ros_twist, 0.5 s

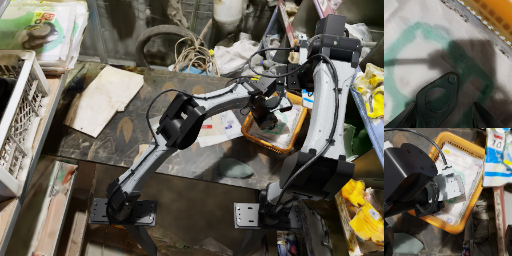R 281 -280 311, 47 -2 -88, -1 -100 2, 98. L 335 -264 58, 13 -50 -86, -96 -29 3, 47. Camera -255 -11 883, 56 3 -83, 4 -100 -1

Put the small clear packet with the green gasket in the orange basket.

right_twist: {linear: {x: 0.000, y: 0.000, z: 0.000}, angular: {x: 0.00, y: 0.00, z: 0.00}}
right_gripper: {position: 0.098}
left_twist: {linear: {x: -0.030, y: 0.234, z: 0.044}, angular: {x: 0.05, y: 0.09, z: 0.88}}
left_gripper: {position: 0.047}
